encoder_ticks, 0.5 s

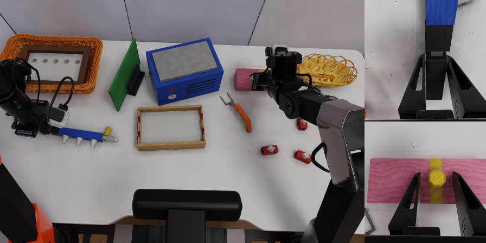R joints 14 117 -70 -7 -9 9, 498 -237 57, 76 2 -65, 2 -100 0, 35. L joints 14 113 -79 54 -2 111, 305 404 16, -2 -1 -100, -99 10 2, 22. Camera 18 8 744, 41 0 -91, 4 -100 2
2204,3379,1249,1971,1941,2149,35,2205,3334,1153,2660,2029,3307,22

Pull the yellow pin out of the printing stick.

2218,3239,1301,2015,1986,2136,36,2149,3234,1183,2641,1951,3274,0
